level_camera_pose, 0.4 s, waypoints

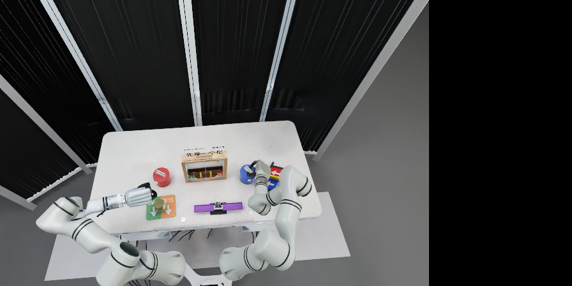R 164 1151 586, -73 60 34, 43 1 90, 18, tips -15 98 106, -32 116 133, -29 87 77, -41 86 60, -60 81 54. L -324 1069 447, 7 85 52, 99 0 -13, 19, tips 16 96 108, 41 113 136, 36 84 80, 49 85 63, 64 81 53. Camera 1233, -1 83 55, 100 1 0
R541788397427560534543501590018t500500500i500500500m500500500r500500500l500500500 L419767362507585552599500487019t500500500i500500500m500500500r500500500l500500500

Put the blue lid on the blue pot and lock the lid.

R541787397420560511514500599023 L419767362507585552599500487024t500500499i500499500
